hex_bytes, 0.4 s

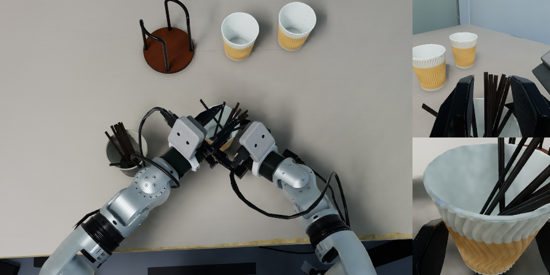R 29 900 314, -75 26 61, 63 0 78, 62. L 32 813 315, 71 3 71, 71 -2 -71, 30. Camera 939, 0 95 32, 100 0 0

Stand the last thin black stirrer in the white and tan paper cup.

8008008008008008004678EC81278A7FA7F780AA01
